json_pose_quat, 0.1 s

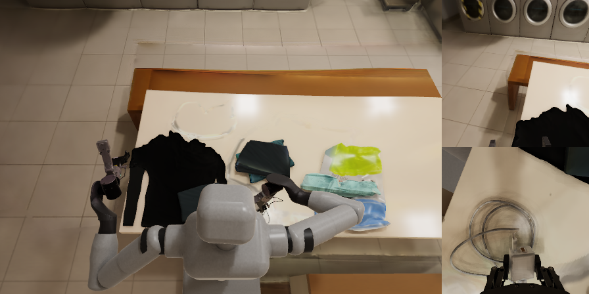R 242 -185 39, -7 15 -99, 90 44 1, 36. L 422 491 291, 82 21 -52, 25 -97 0, 71. Camera -139 27 1406, 47 -2 -88, -1 -100 1
{"right": {"position": [0.242, -0.185, 0.039], "rotation": [0.067, -0.527, -0.846, -0.045], "gripper": 0.036}, "left": {"position": [0.422, 0.491, 0.291], "rotation": [0.061, -0.866, -0.112, -0.484], "gripper": 0.071}}

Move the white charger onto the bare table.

{"right": {"position": [0.239, -0.186, 0.032], "rotation": [0.062, -0.524, -0.849, -0.039], "gripper": 0.000}, "left": {"position": [0.422, 0.490, 0.291], "rotation": [0.062, -0.866, -0.111, -0.484]}}
